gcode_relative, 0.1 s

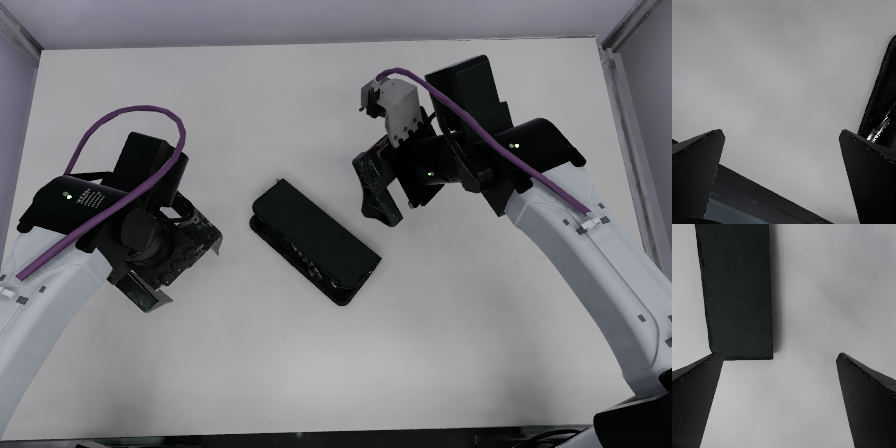R 386 -73 159, 26 58 -77, 70 -66 -26, 86. L 280 213 127, 10 12 -99, 73 -68 -1, 86. Camera 152 0 761, 29 0 -96, -2 -100 0

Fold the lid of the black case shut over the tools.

M2
